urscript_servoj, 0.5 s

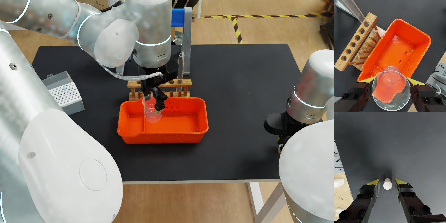R joints -114 72 -49 109 -78 59 30, 570 -371 25, 0 0 -100, 98 -18 0, 37. L joints 139 54 5 114 61 44 -78, 660 59 159, -1 1 -100, -86 -52 0, 61. Camera 53 32 854, 64 -2 -77, -3 -100 0
servoj([-1.9950, 1.2613, -0.8544, 1.9011, -1.3647, 1.0366, 0.5159]) # right
rq_move(144) # right
servoj([2.4257, 0.9340, 0.0845, 1.9847, 1.0593, 0.7691, -1.3582]) # left
rq_move(71) # left

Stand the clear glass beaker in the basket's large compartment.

rq_move(141) # right
servoj([2.4275, 0.6778, 0.1127, 1.8355, 1.1213, 0.8599, -1.4474]) # left
rq_move(194) # left
